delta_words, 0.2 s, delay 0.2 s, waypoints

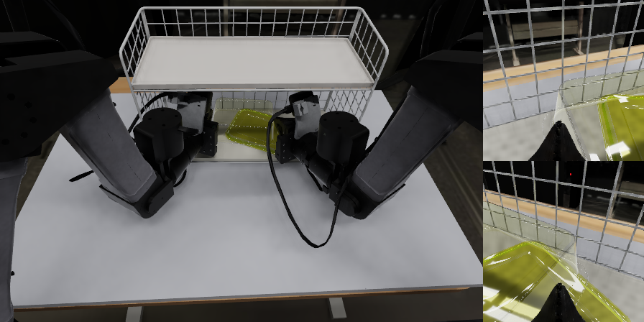R 89 417 443, -45 20 87, 89 -1 46, 0. L -60 409 454, 33 15 93, 94 0 -34, 0. Camera 464, 2 78 63, 100 -2 0

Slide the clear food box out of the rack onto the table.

R left 8 up 14 near 10 tipaway 3 tipleft 2 open 1 L right 10 up 5 near 15 tipaway 1 cw 2 open 1
